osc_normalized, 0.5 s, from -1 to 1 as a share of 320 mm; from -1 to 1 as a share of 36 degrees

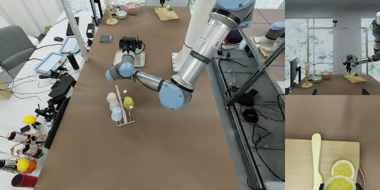R 200 -1053 84, 0 0 -100, 33 -95 0, 58. L 487 243 433, -1 -100 0, -100 1 0, 83. Camera 387 1109 1013, 2 -57 -82, -100 -4 1

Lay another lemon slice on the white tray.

[0.082, 0.181, 0.074, 0.000, 0.000, 0.000, -0.32, 0.000, 0.000, 0.000, 0.000, 0.000, 0.000, -0.87]
